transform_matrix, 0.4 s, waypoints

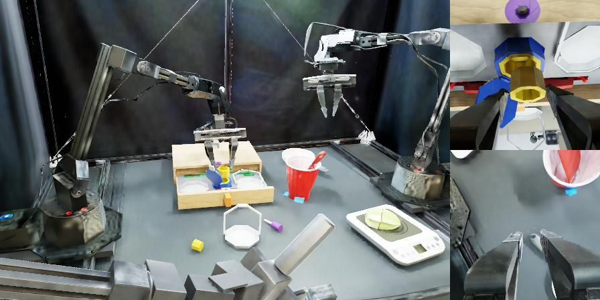R 153 -248 226, -51 13 -85, 45 88 -13, 15. L 151 77 84, -40 0 -91, -4 -100 2, 34. Camera -745 287 525, 90 -21 -39, -23 -97 1
right matrix: -0.732 0.448 -0.514 0.153 0.448 0.884 0.132 -0.248 0.513 -0.134 -0.848 0.226; gripper: 0.015
left matrix: 0.914 -0.038 -0.405 0.151 -0.044 -0.999 -0.004 0.077 -0.404 0.021 -0.914 0.084; gripper: 0.034

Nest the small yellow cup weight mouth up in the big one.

right matrix: -0.733 0.447 -0.513 0.153 0.447 0.885 0.132 -0.247 0.513 -0.133 -0.848 0.226
left matrix: 0.908 -0.031 -0.419 0.149 -0.029 -1.000 0.012 0.082 -0.419 0.001 -0.908 0.076; gripper: 0.022
